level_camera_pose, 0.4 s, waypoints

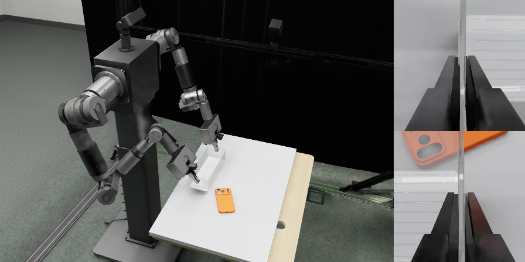R 0 1213 1372, 58 78 -22, -38 2 -93, 2. L 98 1207 1605, 26 96 -12, -38 -2 -93, 2. Camera 1298, 0 56 83, 100 0 0
R500803593558578478462502407002 L525802651526596488462498407002

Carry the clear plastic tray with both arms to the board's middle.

R498810592557579478461502408000 L524808650525596487461498408000
